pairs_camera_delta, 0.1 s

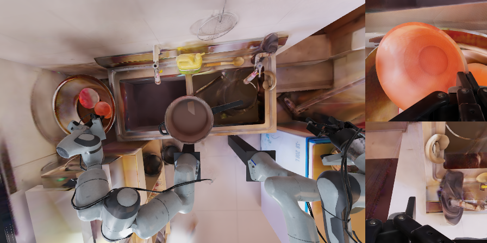R 578 -13 602, 4 -57 82, -100 3 7, 88. L -544 -29 955, 6 -52 85, 1 86 52, 3. Camera 1314, -8 12 -99

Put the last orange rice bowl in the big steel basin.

R: grip=+1 | L: position x=-42 y=+12 z=-3 rotation rx=-1.4 ry=+0.8 rz=-10.4 grip=-3
